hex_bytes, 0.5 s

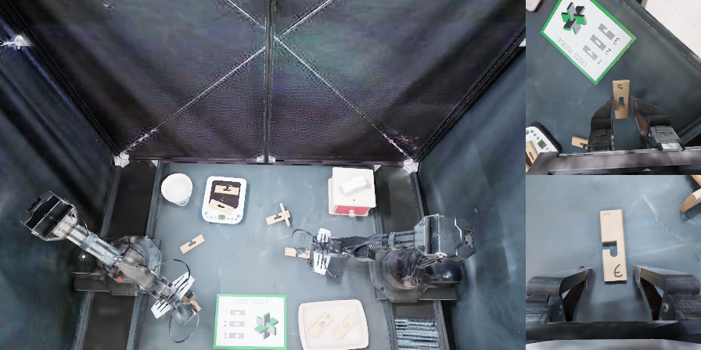R 167 1241 272, -46 88 9, 22 2 97, 48. L -229 1180 103, 37 90 -22, -70 12 -71, 28. Camera 1257, 0 90 43, 100 -1 0

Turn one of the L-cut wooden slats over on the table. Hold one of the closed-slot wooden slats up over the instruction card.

81C7F97A67F53D07CD3CD8057FF7FE800800800FFF
